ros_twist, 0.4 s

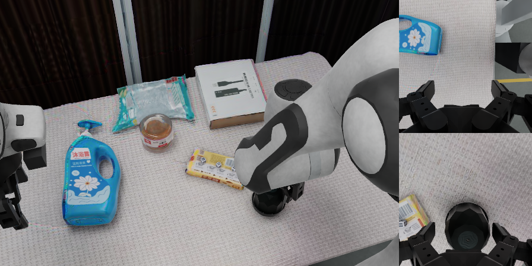R 380 -249 61, 0 -1 -100, -87 -49 0, 85. L 324 247 296, -3 -1 -100, -100 -1 3, 85. Camera -111 45 949, 61 -15 -78, -24 -97 0

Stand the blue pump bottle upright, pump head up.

right_twist: {linear: {x: 0.027, y: -0.075, z: 0.118}, angular: {x: 0.00, y: 0.00, z: 0.00}}
right_gripper: {position: 0.085}
left_twist: {linear: {x: 0.000, y: 0.000, z: 0.000}, angular: {x: 0.00, y: 0.00, z: 0.00}}
left_gripper: {position: 0.085}
